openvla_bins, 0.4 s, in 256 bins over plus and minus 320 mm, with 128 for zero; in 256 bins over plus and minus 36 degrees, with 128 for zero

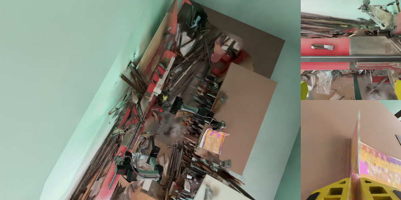R 781 338 1466, 70 58 42, -19 72 -67, 9. L -237 517 1141, -41 -11 91, 41 -91 8, 94. Camera 1578, 0 -9 -100

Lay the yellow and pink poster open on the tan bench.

128 128 128 128 128 129 129 128 128 128 128 128 128 255
